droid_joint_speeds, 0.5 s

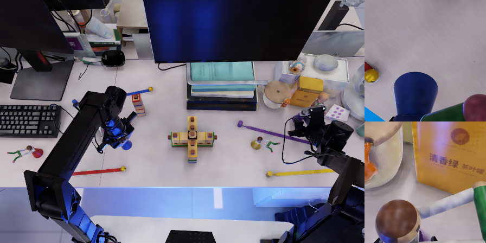R joints -26 109 50 25 -32 -19, 457 -414 48, 84 18 -51, 21 -98 -1, 32. L joints -10 102 87 -74 2 -62, 322 237 123, -3 -4 -100, 79 -62 0, 23. Camera 13 3 945, 43 4 -90, 4 -100 -3

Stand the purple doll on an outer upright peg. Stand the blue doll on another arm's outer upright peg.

[0.00, 0.00, 0.00, -0.01, 0.00, 0.00, 0.78, -0.69, 0.43, 0.79, -0.25, 0.01, -1.72, 0.89]
